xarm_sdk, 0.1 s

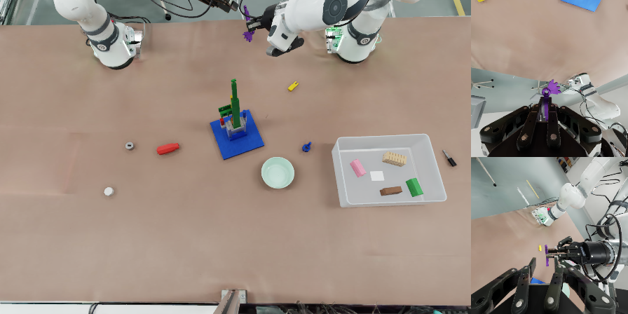R 126 8 363, 4 76 -64, 55 52 66, 42. L 143 73 315, -56 -52 -65, 56 -81 17, 11. Camera 871 50 1022, -35 -4 -94, 0 100 -4
right.set_servo_cartesian([126.4, 8.2, 363.1, 134.5, -23.2, 155.5])
right.set_gripper_position(416)
left.set_servo_cartesian([142.7, 72.8, 314.8, 165.2, 47.9, 23.5])
left.set_gripper_position(110)

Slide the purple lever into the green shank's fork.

right.set_servo_cartesian([122.0, 29.3, 349.9, 134.2, -23.5, 155.6])
right.set_gripper_position(194)
left.set_gripper_position(0)
